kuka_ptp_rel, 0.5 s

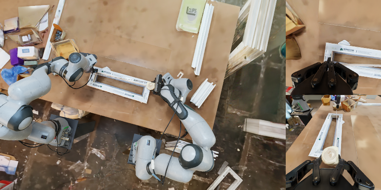R joints 95 -45 -107 -137 -8 139 -101, 469 -296 113, -5 63 -78, 100 7 -1, 62. L joints -5 9 -14 -136 4 145 -27, 476 181 112, 1 0 -100, 7 -100 0, 2. Camera 254 -266 1436, 10 2 -99, 22 -97 1

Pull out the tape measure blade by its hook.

R: PTP_REL {A1 6.40, A2 -4.52, A3 -7.31, A4 9.84, A5 -4.04, A6 -7.35, A7 -6.03}
R: GRIP(22.5)
L: PTP_REL {A1 -0.17, A2 -2.83, A3 0.85, A4 -10.02, A5 -1.17, A6 7.58, A7 -5.07}
L: GRIP(0.0)
